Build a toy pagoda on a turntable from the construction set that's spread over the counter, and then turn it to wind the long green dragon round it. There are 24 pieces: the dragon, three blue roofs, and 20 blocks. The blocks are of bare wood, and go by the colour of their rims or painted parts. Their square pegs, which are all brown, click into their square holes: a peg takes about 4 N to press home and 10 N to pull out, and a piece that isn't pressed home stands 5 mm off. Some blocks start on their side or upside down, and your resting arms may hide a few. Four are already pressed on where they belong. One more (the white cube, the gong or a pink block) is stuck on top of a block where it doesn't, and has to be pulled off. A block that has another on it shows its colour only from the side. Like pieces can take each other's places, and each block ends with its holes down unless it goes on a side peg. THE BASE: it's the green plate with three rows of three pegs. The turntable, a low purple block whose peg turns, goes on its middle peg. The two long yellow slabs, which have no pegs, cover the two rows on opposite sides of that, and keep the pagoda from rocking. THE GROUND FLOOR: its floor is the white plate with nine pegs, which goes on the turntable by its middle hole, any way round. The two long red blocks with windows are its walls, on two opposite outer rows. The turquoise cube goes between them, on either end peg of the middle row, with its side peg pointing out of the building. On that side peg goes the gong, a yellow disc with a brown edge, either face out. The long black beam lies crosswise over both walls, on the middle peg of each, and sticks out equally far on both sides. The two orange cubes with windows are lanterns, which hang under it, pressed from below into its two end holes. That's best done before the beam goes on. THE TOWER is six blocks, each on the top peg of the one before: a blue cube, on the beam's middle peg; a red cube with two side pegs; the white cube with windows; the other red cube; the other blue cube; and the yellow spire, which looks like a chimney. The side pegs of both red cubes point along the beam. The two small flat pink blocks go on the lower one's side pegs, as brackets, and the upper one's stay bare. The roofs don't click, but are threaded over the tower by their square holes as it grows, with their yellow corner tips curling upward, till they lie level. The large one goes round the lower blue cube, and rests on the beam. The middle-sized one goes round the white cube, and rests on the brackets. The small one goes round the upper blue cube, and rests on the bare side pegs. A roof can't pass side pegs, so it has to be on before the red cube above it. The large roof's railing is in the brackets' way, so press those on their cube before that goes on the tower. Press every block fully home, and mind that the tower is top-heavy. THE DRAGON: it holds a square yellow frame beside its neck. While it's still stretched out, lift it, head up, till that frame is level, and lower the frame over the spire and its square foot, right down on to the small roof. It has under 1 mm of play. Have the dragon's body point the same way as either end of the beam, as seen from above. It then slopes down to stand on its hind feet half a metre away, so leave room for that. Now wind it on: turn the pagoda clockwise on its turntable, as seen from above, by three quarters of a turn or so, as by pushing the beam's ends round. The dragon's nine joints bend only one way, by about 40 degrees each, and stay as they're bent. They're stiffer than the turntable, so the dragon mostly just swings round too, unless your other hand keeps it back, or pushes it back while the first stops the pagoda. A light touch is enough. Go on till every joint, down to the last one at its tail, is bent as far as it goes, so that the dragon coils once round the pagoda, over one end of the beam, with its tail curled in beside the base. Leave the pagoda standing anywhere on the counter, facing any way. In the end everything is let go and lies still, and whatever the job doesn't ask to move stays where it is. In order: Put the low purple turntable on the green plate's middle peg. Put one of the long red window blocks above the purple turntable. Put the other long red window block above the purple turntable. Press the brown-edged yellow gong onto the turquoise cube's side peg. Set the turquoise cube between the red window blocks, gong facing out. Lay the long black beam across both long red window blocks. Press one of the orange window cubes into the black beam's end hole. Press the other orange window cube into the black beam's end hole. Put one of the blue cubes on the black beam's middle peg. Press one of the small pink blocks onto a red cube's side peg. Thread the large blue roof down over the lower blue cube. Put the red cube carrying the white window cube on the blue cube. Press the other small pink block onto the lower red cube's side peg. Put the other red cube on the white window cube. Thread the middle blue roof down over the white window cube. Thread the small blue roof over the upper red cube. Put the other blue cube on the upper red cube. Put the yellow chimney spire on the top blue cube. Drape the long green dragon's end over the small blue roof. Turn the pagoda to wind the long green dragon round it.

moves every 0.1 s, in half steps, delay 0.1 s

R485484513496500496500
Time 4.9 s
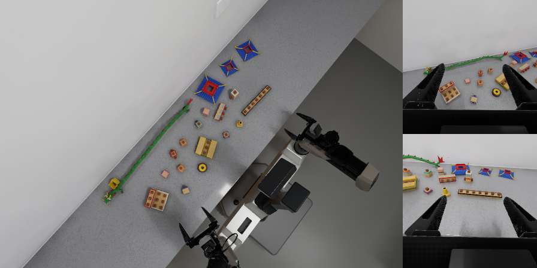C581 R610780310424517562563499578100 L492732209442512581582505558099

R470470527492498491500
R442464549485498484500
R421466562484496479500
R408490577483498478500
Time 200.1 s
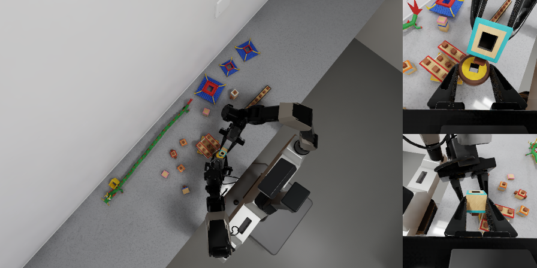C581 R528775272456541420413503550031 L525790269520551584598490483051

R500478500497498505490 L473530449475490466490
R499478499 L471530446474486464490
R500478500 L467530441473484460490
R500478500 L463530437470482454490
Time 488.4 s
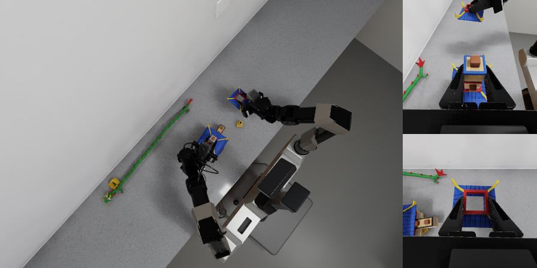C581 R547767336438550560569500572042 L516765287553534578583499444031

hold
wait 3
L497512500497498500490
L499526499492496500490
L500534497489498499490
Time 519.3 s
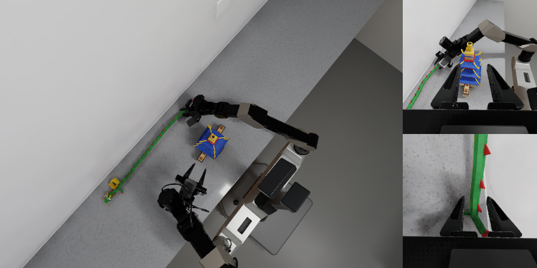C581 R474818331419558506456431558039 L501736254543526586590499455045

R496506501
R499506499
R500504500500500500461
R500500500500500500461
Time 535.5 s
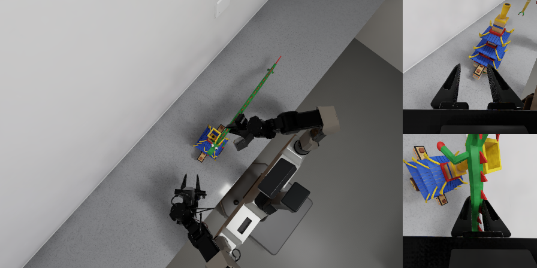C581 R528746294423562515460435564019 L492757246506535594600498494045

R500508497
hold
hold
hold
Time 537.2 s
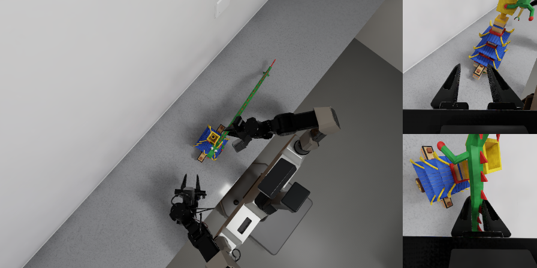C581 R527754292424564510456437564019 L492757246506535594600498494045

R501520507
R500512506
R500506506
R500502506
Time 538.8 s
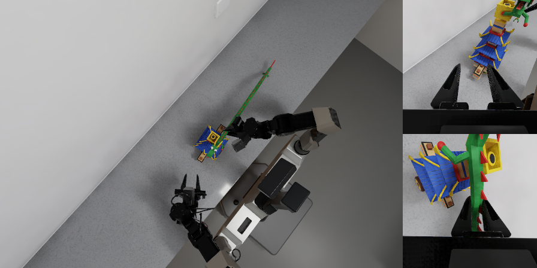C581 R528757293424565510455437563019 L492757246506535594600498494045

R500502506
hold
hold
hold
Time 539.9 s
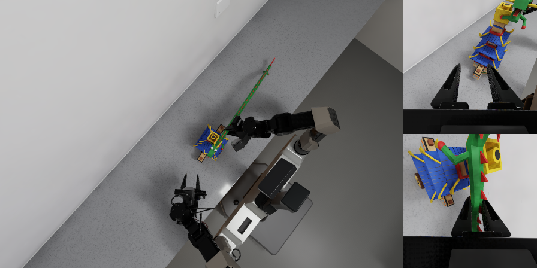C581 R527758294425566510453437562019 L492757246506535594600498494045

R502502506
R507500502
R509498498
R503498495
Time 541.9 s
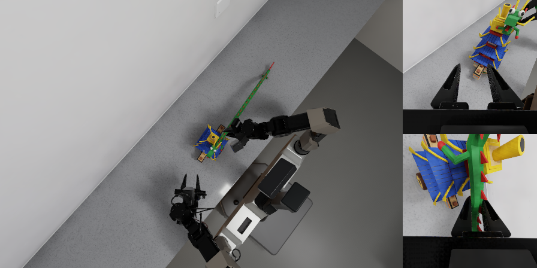C581 R527766294425565511455438564019 L492757246506535594600498494045

R503512500499500501490
R503506500
R503506500
R501504499
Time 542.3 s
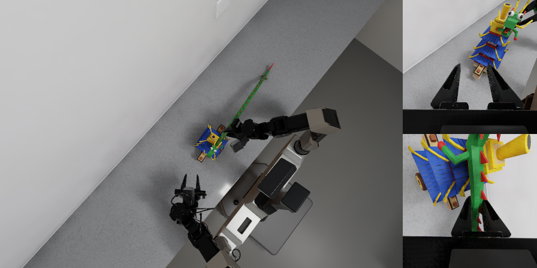C581 R528767294424564511456437564019 L492757246506535594600498494045

R501504499
R503504500
hold
R501504499
R500504500
hold
R501500499 L514520506498508491460
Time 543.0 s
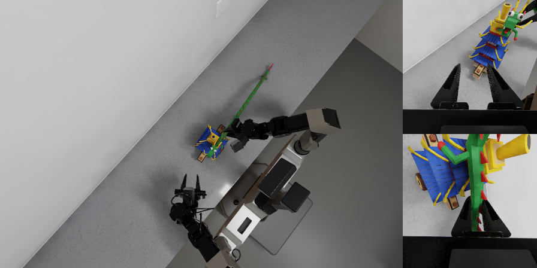C581 R528767294424564511456437564019 L492757246506535594600498494045

R501498499 L525538513493514483460
R501498499500500500514 L541572522486522469469
R501500499500500500507 L553592530481528461489
R501502499500500500505 L560614535477532456500
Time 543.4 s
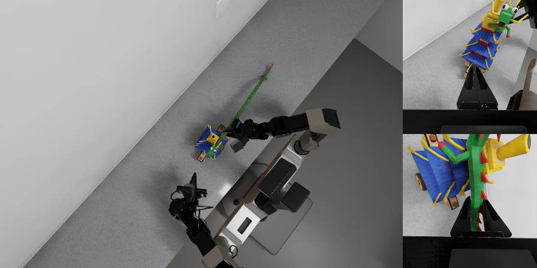C581 R528767294424564511456437564027 L498766249523537590597482482000

L562624536476532455500
L559626533476530457500
L555624529475528460500
R519486497 L546614521479524468500
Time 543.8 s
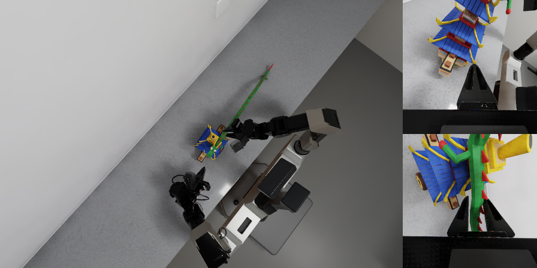C581 R528767294424564511456437564026 L509785256550537578583455468000

R536470495 L537606518482518473500
R552456510494510502500 L525592516487514479500
R557452522490518504500 L516584515490512485500
R544472546483530505500 L496568517492506491500
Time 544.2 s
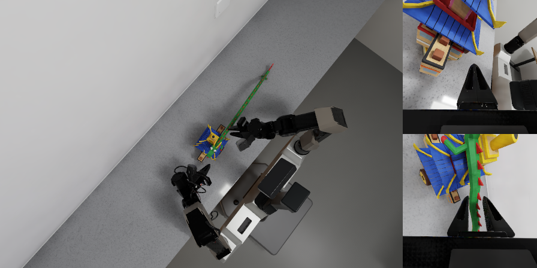C581 R536761296425564513460440569026 L513801258562535570573441464000

R529490565478538506500 L482552522496504496500
R524504578477542504474 L485530513
R525508577477542504474 L493516504
R527506575478542506488 L500506500
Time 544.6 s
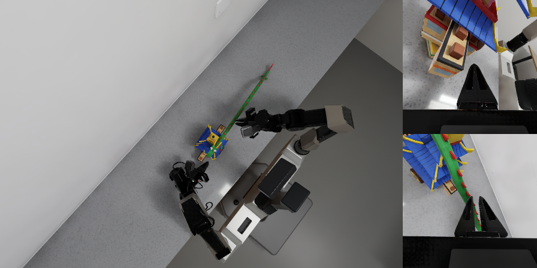C581 R541760308427564523485452586000 L511807261564535568571440464000

R530504573477542507500
R533506573475546508500
R537508574477548510500
R541510573477548510500
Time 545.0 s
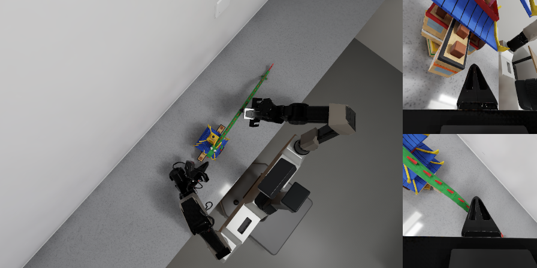C581 R547761322432565534516468593000 L511807261564535568571440464000

R542512575477550513500
R544512573475552514500
R545514572476550516500
R546516569476550516500
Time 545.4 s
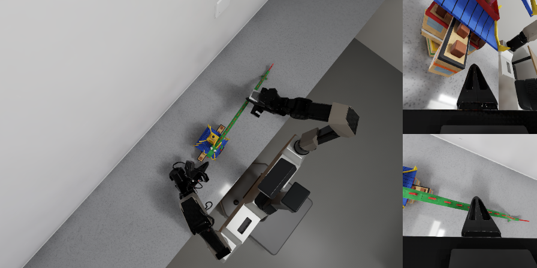C581 R556764336439566545550488586000 L511807261564535568571439464000

R547518568476552516500
R546522566478550517500
R544526565479550519500
R547534562478552517500
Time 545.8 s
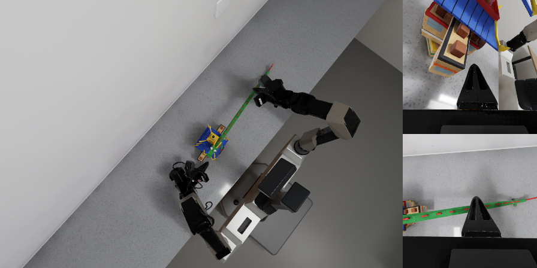C581 R564767349448566554578510562000 L511807261564534568571439464000

R546538561478550517500
R545540559479550519500
R546544558478550520500
R548550557478550520500
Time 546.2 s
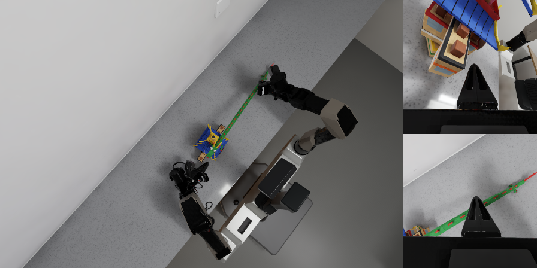C581 R573774360459569560591530528000 L511807261565534568571439464000

R551554557479550519500
R549560552479550519500
R551562551478550520500
R552566547479550521500
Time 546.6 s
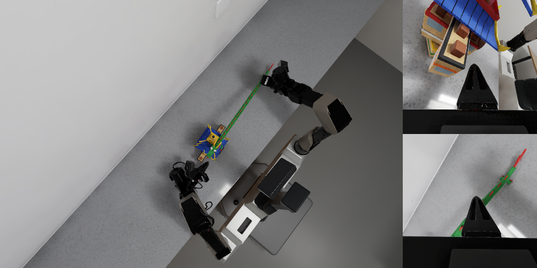C581 R582784370469573561588546489000 L511807261565534568571439464000

R555570547480550520500
R554572540481548517500
R554572537481546517500
R553570530482544519500
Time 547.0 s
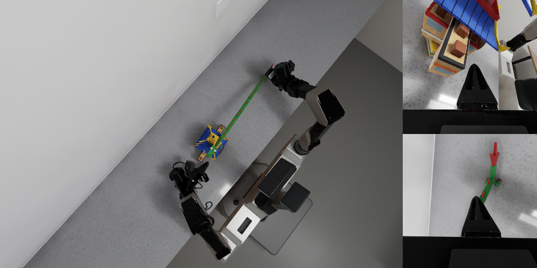C581 R592797379479577560570555455000 L511807261565534568571439464000

R554570527485544519500
R554570522485542516500
R554570519485542516500
R546564515486536515500
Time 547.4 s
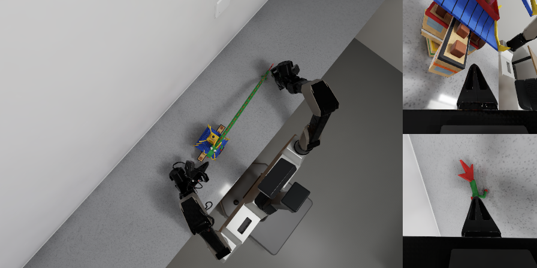C581 R602810383487581557545557431000 L511807261565534568571439464000

R536558513489530512500
R507546517494518505500
R485538522497506503500
R484524515
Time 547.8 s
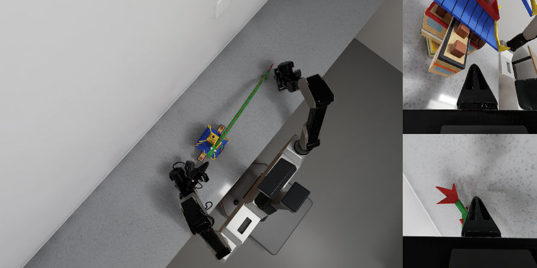C581 R606820386491584554531554422000 L511807261565534568571439464000

R488508508
R494500502
R496498504
R497498503
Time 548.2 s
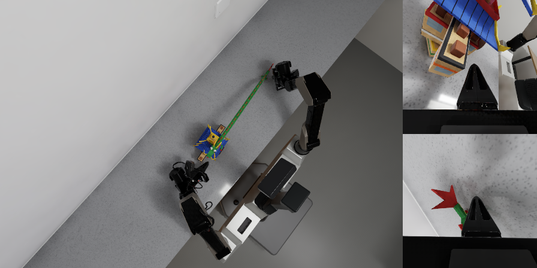C581 R604821387490584554531554422000 L511807261565534568571439464000

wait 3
R488502505 L490500501
R481504509 L480500502
R476506506 L464502508
R477508501 L454502514
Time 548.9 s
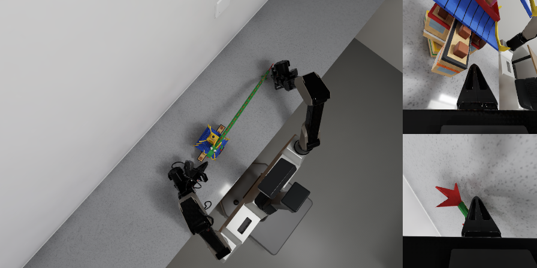C581 R602821388490583555531555423000 L509807262565534568570440463000

R479504495 L446502524
R485502489 L444504531
R484502485 L445504538
R484502482 L447506542
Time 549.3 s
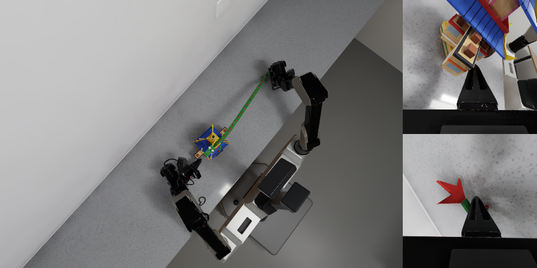C581 R598822388490583555531555423000 L500806267565534568570439463000

R481500482 L453506547
R481500482 L459508550
R477500480 L468508555
R474498477499498501500 L477510558
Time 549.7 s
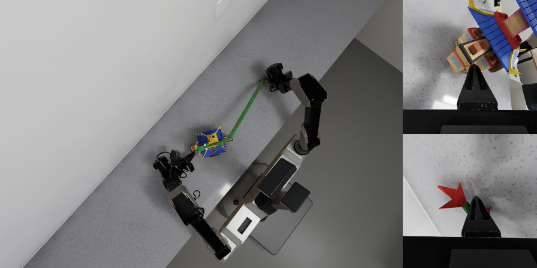C581 R595822384490583555531555422000 L492806277565534568571440463000

R472498474498492504500 L487510560
R473498473498488507500 L496510562
R473500473498484507500 L505510560
R473500476500480503500 L510510553
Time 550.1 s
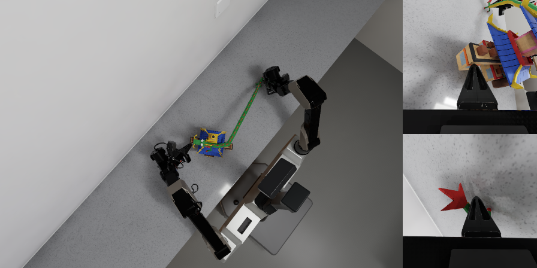C581 R590822379483583553534555424000 L489806288564534569571440463000

R478500482501480501500 L512508540
R483498483500484503500 L511508530
R492498491499492501500 L492500497497498500500
R496498496 L472490466499496501500
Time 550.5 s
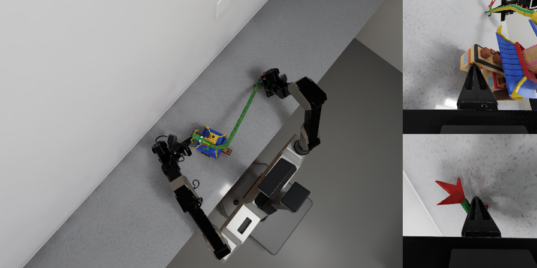C581 R587822376477583551541555427000 L491807293565534568571440463000

L460478431498480510500
L451468409498462515500
L489442397498454515500
L522420395499452517500
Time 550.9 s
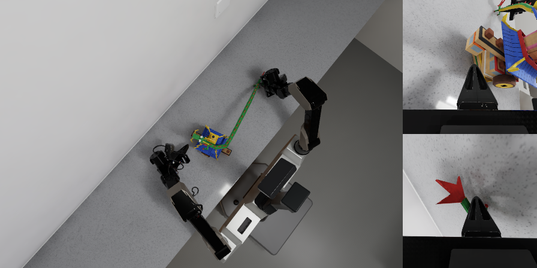C581 R586822376477583551541555428000 L484806280549541577580443480000

L572410404499450517500
L611408414499450514500
L647412425504458510500
L663418433511468506500
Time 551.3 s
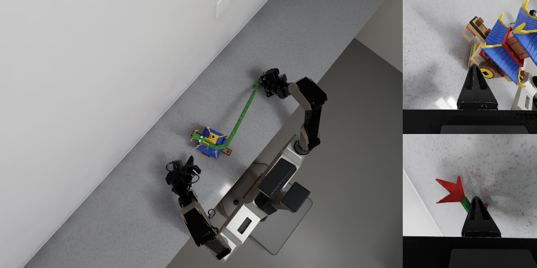C581 R586822376477583551541556428000 L497796266514549586585449514000

L653430452510470496500
L642446467505466488500
L612466497497466487500
L591480521489468488500
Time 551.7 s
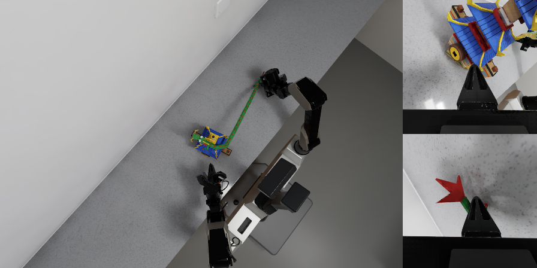C581 R586822376477583551541556428000 L519788259489549586574446540000

L567496545485468492500
L559508557485472498500
L549522555484476503500
L545528551484480506500
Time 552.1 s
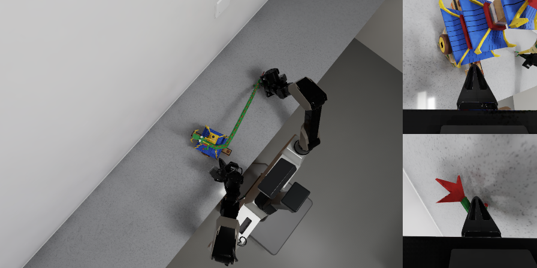C581 R586822376477583551541556428000 L526788268469557576560449562000

L540530545485484508500
L537532542490486509500
L535534539491488511500
L535536539491488511500
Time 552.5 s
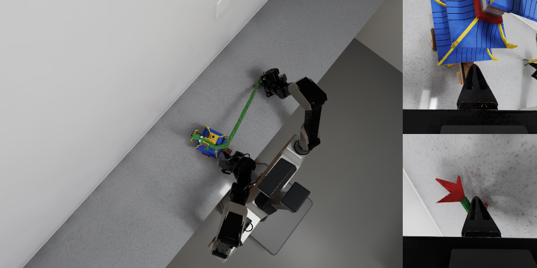C581 R586822376477583551541556428000 L532792276457560567554457573000

L535536536492488512500
L535540533494488514500
L537544529495490515500
L535546528495492515500
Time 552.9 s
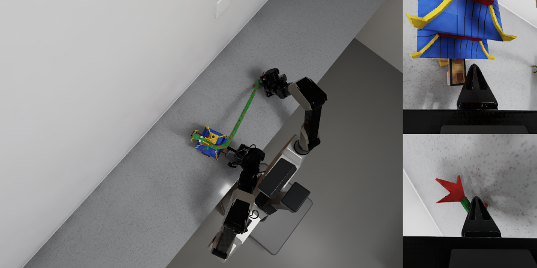C581 R586822376477583551541556428000 L536796282445557561550464579000

L533550522495492515500
L527552519495490515500
L511552498495494510500
L497550479
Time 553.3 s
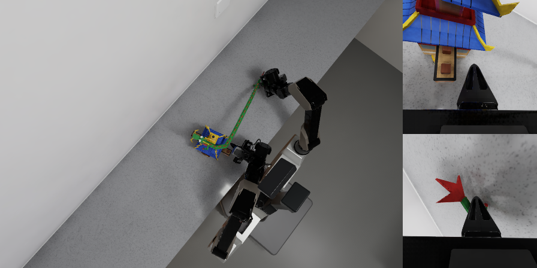C581 R586822376477583551541556428000 L541804286437554556548470582000

L491528478
L495506491
L500494500
L500494500
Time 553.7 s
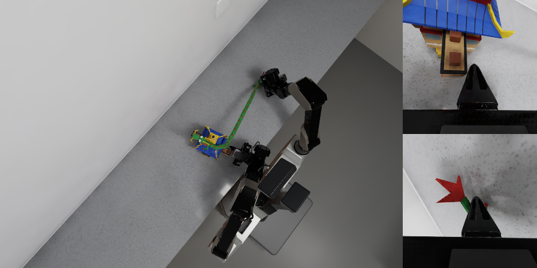C581 R586822376477583551541556428000 L540808283437554555549472583000

L499494501
L499496501
L499496501
L499496501
L499496501
L500496500
L499496499
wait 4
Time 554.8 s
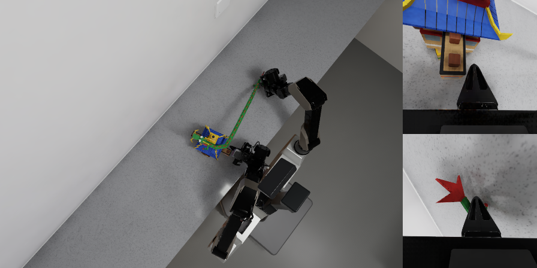C581 R586822376477583551541556428000 L540808283437554556549471583000

R500500500501492499500
R501502499503484497500 L500500497
R506502498503476495500 L500500494
R507502499503470492500 L500500492
R500502494503484495500 L493500471
